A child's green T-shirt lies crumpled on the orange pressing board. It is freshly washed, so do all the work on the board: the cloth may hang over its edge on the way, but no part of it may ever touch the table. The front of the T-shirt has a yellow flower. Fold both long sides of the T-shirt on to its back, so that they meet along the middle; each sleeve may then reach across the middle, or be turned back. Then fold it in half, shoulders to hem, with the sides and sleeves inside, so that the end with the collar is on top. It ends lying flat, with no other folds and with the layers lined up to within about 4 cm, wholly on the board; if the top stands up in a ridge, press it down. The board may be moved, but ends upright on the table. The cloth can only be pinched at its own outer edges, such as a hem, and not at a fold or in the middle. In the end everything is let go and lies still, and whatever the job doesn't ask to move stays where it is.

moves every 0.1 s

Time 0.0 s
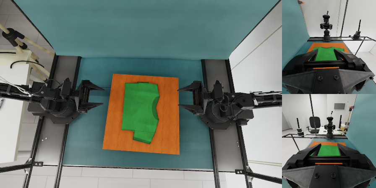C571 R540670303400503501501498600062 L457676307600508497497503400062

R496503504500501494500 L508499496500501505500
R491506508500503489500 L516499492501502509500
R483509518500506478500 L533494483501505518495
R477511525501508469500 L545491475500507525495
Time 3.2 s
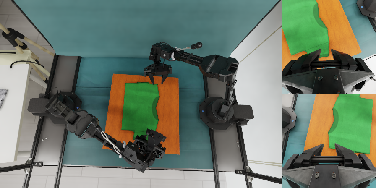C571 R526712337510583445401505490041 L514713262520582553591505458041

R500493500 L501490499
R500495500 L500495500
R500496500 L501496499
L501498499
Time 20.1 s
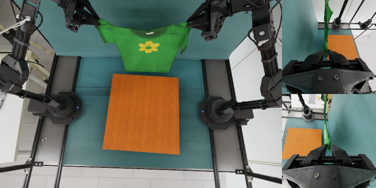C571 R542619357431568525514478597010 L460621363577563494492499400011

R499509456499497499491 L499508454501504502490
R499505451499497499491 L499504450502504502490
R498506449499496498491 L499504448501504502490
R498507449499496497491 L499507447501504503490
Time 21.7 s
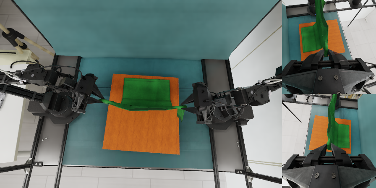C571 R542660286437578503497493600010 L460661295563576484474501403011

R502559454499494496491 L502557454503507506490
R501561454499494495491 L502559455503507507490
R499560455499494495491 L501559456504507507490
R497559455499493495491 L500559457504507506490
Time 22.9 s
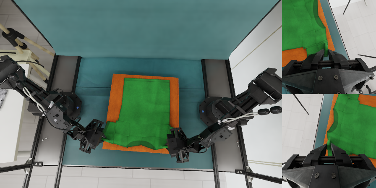C571 R532711250446584490487503599010 L453708259551583479464499407011

R492528483 L490531485503503500490
R494522485 L492526487503503500490
R496514487501497502491 L494519491503503500490
R497508489501498502491 L495515494503503500490
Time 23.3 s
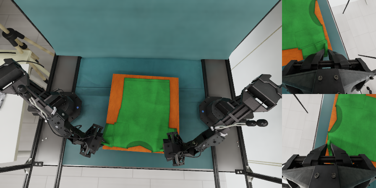C571 R530719246447584491487503599010 L452715255552583480464500407011

R499502492501498502491 L496510497503503500490
R499499493501497501491 L496507499503503500490
R499497495 L496506500503503500490
R500497496 L495506500503502501490
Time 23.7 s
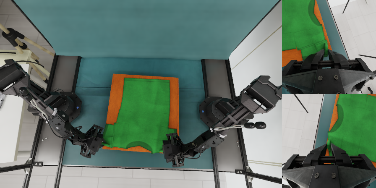C571 R530720245447584491487502599010 L452716254552583480463500407011

R500497496 L495505500503502501490
R500497497 L496505500502502500490
R500498497 L497504500
R500499498 L498503500
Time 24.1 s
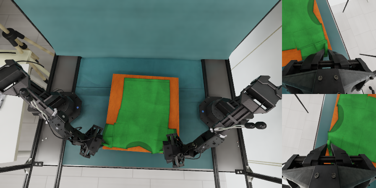C571 R530719245447584491486502599010 L451717254551583480462502408011

hold
hold
hold
hold
R500500500500500500525 L500500501500500500523
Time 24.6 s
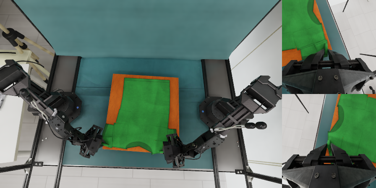C571 R529719244446584490485502599013 L451717254551584480461502408013

R500500500500500500525 L500500500500500500523
R500500500500500500519 L500499500500500500518
hold
hold
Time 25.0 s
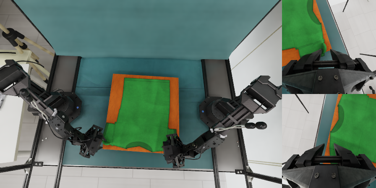C571 R530719244446584490485502599034 L451718255551584480462502408033

hold
hold
R503495500 L498494500
R505490500 L496489500
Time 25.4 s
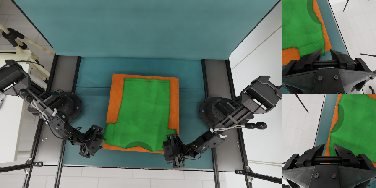C571 R530719244447584491485501599034 L450718255551584481462502408033

R509474499 L493473500
R511458498 L491459500
R510453507495508498500 L497452505502505501500
R508455516492514495500 L502452511505509503500
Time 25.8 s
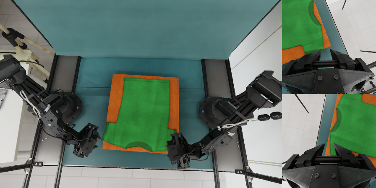C571 R534708245448585492488503599034 L447707256548586482456506410033

R506469535487527489500 L511466526510516507500
R504480550483537484500 L519478538515521511500
R503491561480546480500 L524488547518525513500
R503495564479548478500 L524494549520527515500
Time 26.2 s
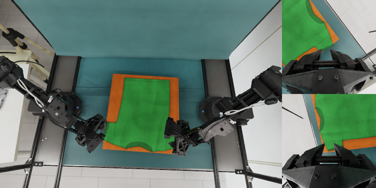C571 R537702260463593494534519592034 L452700270530595489428515432033

R504497564478549477500 L524497550521529515500
R505497564478550477500 L525497551522529515500
R506497562478550478505 L525497552522529515505
R506498561478549478505 L525497552523530515505
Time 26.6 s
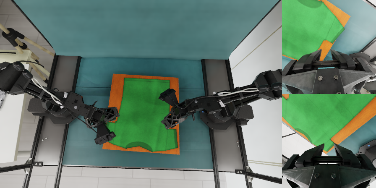C571 R539701282484598485584521549037 L461700288510599509405513472036

R506500559479548478500 L525499552523529514500
R505503558479547478500 L525500551523528513500
R504514546483538482500 L520510543518522510500
R503523535486529486500 L516519534514517508500
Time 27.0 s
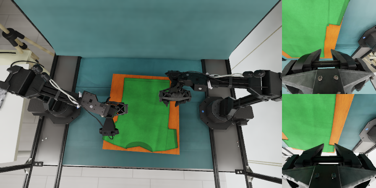C571 R540703301494595469600505496038 L469702303502595531400500508037

R502526518492516492500 L511522521508509504500
R503526508495508495500 L505522512504503502500
R504518500497504497500 L501514506
R504510500498502498500 L499506505
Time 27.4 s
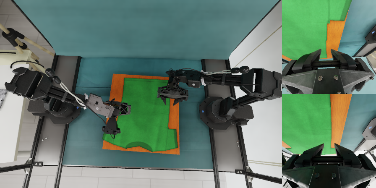C571 R539709303495594465599501487038 L471708306502593536401497514037

R505506500 L499502504
R505505500 L499501504
R505505500 L499501504
R504505500 L499501504
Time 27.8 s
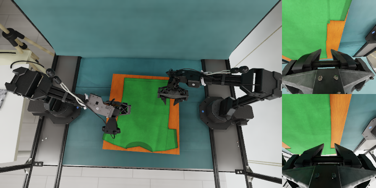C571 R539709303495593464599500487038 L471708306502593536401496514037

R504504500 L499501504
R502502500 L499500503
hold
hold
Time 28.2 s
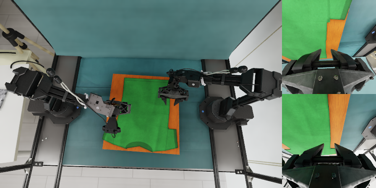C571 R540710303496593464599499486038 L471708307501593536401496513037

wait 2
R500507503 L503507502
R500514506500498500500 L505514505
R500521507 L506521506
R500525506500498500500 L506524506
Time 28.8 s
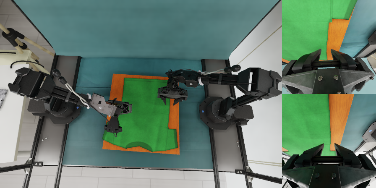C571 R540715305497593464599499488038 L472713308501593536401496513037

R499520504 L504520504
R499514502 L502515502
R500507500 L501508500
R500504500 L501503500
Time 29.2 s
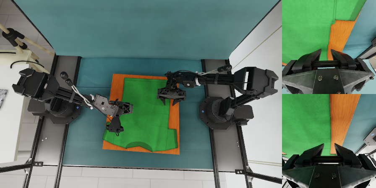C571 R540720306497593463599499489038 L473718309501593536401496513037

R500501500
hold
hold
hold
R500500500500500500462 L500500500500500499462
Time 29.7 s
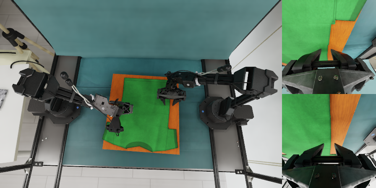C571 R540720306497593463599499489031 L473718309501593536401496513030

R500500500500500500462 L500501500500499500462
R500500500500500500476 L500500500500500500476
R500500500500500500490 L500500500500500500489
R500500500500500500490 L500500500500500500489
R500500500500500500490 L500500500500500500489
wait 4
R500495500500500498490
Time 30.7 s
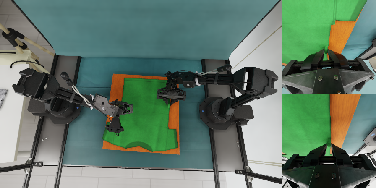C571 R540720306497593463599499489011 L473718309501593536401497513011

R499491500500500495490
R494479500500500489490
R490470501500500485490
R484465500499499481490
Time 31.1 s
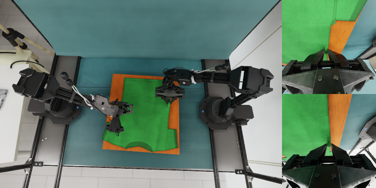C571 R539714307511592462598483487011 L473718309501593536401497513011

R479464499499498478490
R473468500499498477490
R469472500499498477490
R464480500500499481490
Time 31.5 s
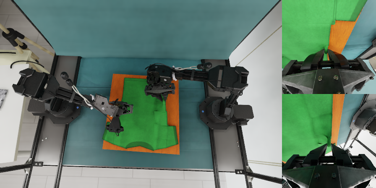C571 R531705307536584459589456488011 L473718309501593536401497513011

R462486500500498486490
R461495500500499492490
R461500500501499496490
R464506499
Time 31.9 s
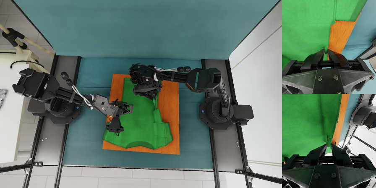C571 R518705309546578459583445489011 L473718309501593536401497513011

R468510498
R476508498
R483506498
R490505498
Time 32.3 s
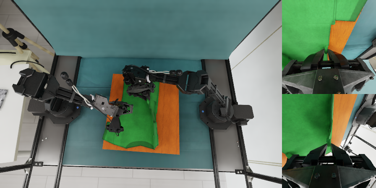C571 R511707309547578458583445490011 L473718309501593536401497513011

R494504498
R496504498502500501518
R496504498502500501518
R497502497502500501513
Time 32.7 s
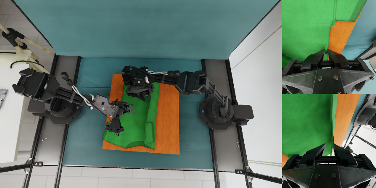C571 R510710309546578459583445490026 L473718309501593536401497513011

R499495497
R499494497
R499494497
R500494499
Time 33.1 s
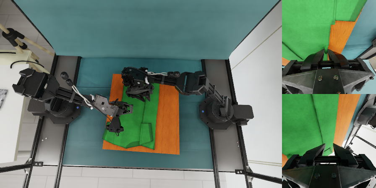C571 R510710309547578459583445489027 L473718309501593536401497513011

R498490500501500508500
R496486501501500514500
R496483501501500519500
R497484501501500519500
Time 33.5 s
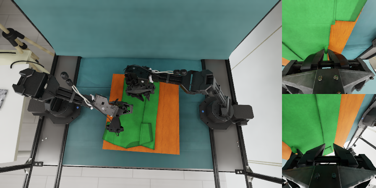C571 R508707308534586461590459489027 L473718309501593536401497513011

R499489502501500512500
R501495503500500505500
R502499503
R502499503
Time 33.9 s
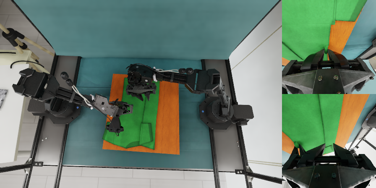C571 R507705308528588462593465489027 L473718309501593536401497513011

R502499503
R502499503
R501499502
R501499502
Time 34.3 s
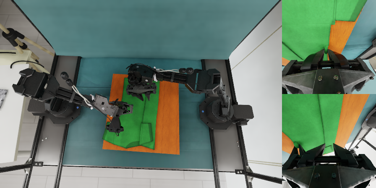C571 R508705308528588462593465489027 L473718309501593536401497513011

R501500502
hold
hold
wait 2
R503506500500500505496
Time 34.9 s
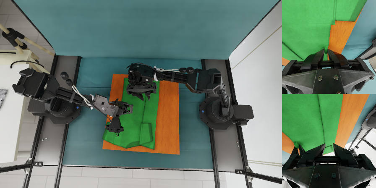C571 R508705308527588462594466489027 L473718309501593536401497513011

R507512500501500510500
R513522500501501519493
R518529499502501525495
R517531499501501521500 L501495500500500501490
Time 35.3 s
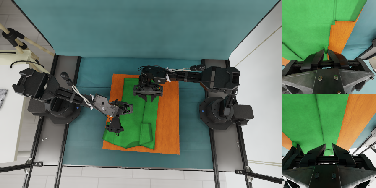C571 R512712308506593463599489489020 L473718309501593536401496513011

R514530500501501515500 L502490500500500503490
R509524499500501507500 L506479499500500506490
R505518499 L510470498500500509490
R502511499 L515466498501500512490
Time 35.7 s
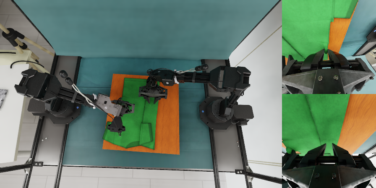C571 R515719308497593464599499489020 L474712309492593537402487512011

R501507499 L519465498501500514490
R500504500 L526468497501500514490
R500504499 L531472497501500514490
R500504499 L535481496500500511490
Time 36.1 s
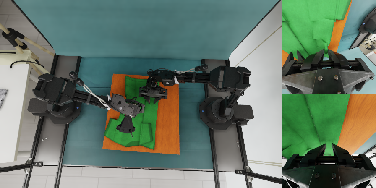C571 R515719308496593464599499488020 L483703308476589539406469512011

R500504499 L538487496500500508490
R501503499 L539495496500500505490
R501503499 L539501496
R500503499 L535507496
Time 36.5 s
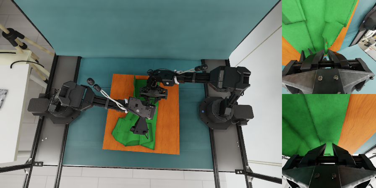C571 R515719308496593464599499489020 L497702306469586540408462511011

R500502499 L532512497
R500502499 L523515497
R500502500 L515518497
R500502500 L508516496
